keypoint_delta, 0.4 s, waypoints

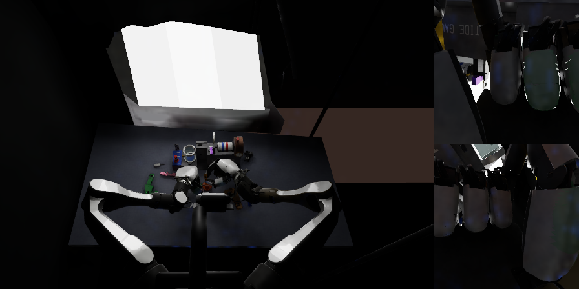R -27 1046 536, -96 21 -17, 19 6 -98, 8, tips 30 89 67, 32 55 71, 19 75 5, 35 73 -7, 50 72 -24. L -63 1112 532, 76 62 18, -25 3 97, 24, tips 38 -103 66, 38 -53 68, 19 -76 8, 34 -74 -5, 46 -74 -24. Camera 1137, 1 82 57, 100 -2 0

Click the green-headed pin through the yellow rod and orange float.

R503503499503507490501505506t500501500i500500500 L494498500502503481490505527t500513497i498489497m500500500
